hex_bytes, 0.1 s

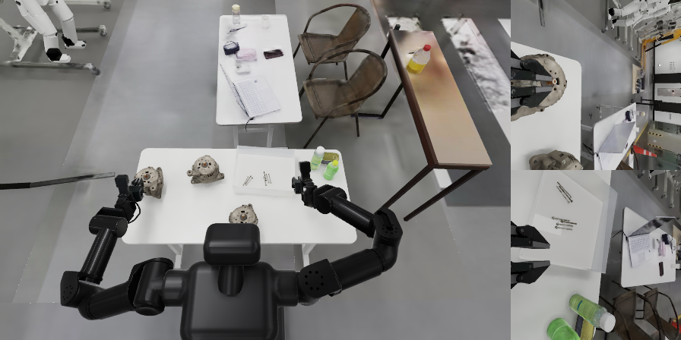R 232 1217 633, -11 71 70, 99 0 16, 18. L -520 1212 612, -2 47 88, 100 0 2, 9. Camera 1430, 2 87 49, 100 -3 0

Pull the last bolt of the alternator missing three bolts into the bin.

800800800800800800D397D980480A7FE7F57F7FFF
